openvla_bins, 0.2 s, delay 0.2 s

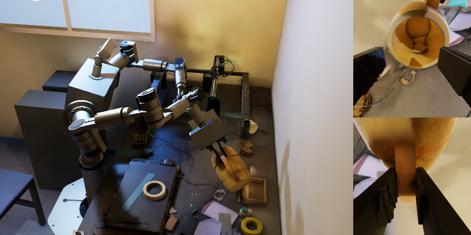R 202 170 1606, 53 83 19, 85 -52 -8, 19. L 196 130 1725, 51 83 -25, -86 45 -24, 72. Camera 1265, 0 -83 -56

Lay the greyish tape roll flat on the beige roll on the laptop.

128 128 128 128 128 128 0 128 128 131 128 126 130 255
